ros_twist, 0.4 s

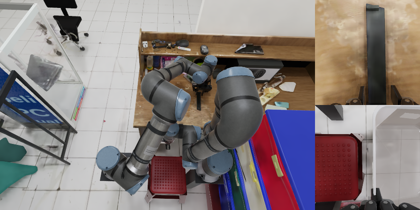R 176 -34 -53, 10 1 -100, 100 0 10, 3. L 529 -274 23, -10 1 -100, 10 100 0, 42. Camera -191 44 1034, 52 -1 -86, 2 -100 2

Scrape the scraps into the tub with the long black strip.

right_twist: {linear: {x: 0.000, y: 0.000, z: 0.000}, angular: {x: 0.00, y: 0.00, z: 0.00}}
right_gripper: {position: 0.000}
left_twist: {linear: {x: 0.000, y: 0.000, z: -0.008}, angular: {x: 0.00, y: 0.00, z: 0.00}}
left_gripper: {position: 0.042}
